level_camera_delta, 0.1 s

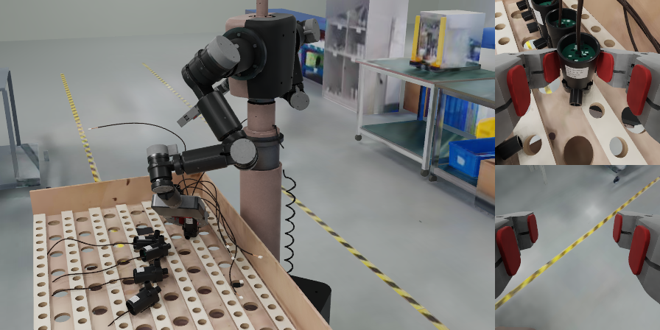R -283 703 2541, -70 65 29, 38 -1 93, 106. L -190 834 1726, 9 62 78, 99 3 -14, 40. Base. Camera 896, 0 34 94, 100 0 0

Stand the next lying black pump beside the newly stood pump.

L500500500500500500529 B500500500
